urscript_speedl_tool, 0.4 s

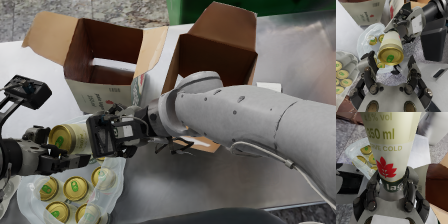R -145 656 189, -86 51 -11, -24 -20 95, 61. L -182 579 143, 45 84 30, 87 -33 -37, 85. Camera 912, 0 94 35, 100 0 0

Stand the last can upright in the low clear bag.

speedl(in_tool([0.001, -0.025, 0.015, 0.00, 0.00, 0.00]), a=5) # right
rq_move(187) # right
speedl(in_tool([0.000, 0.000, 0.000, 0.00, 0.00, 0.00]), a=5) # left
rq_move(74) # left
